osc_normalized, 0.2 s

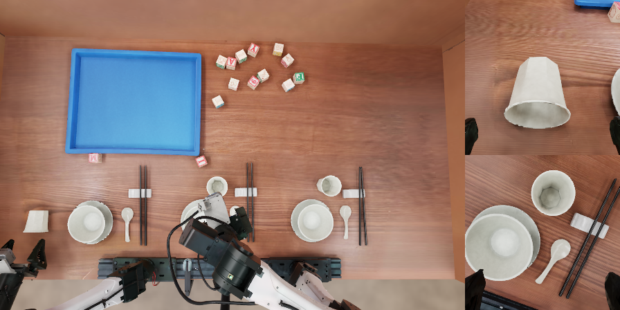R 186 5 190, 27 9 -96, 38 -92 2, 89. L 89 589 78, 85 0 -53, 3 -100 5, 90. Camera 296 -4 940, 8 -3 -100, 2 -100 3

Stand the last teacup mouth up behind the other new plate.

[-0.005, -0.009, -0.005, -0.020, 0.020, -0.028, -0.97, 0.002, -0.005, -0.024, -0.003, -0.001, -0.001, -1.00]
